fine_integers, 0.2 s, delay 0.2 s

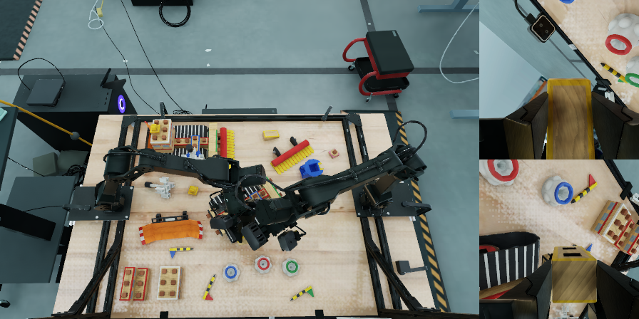R -150 -29 197, -24 52 -82, -50 66 56, 31. L -147 0 166, -83 -23 -50, 51 -66 -55, 31. Camera -304 19 1016, 43 -1 -90, -1 -100 0
-14994,-2931,19750,8735,-27966,-9045,3106,-14685,-33,16631,-22620,-11801,14375,3094

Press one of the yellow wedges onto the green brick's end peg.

-14983,-2930,19730,8730,-27974,-9035,0,-14670,-10,16607,-22713,-11831,14292,4932
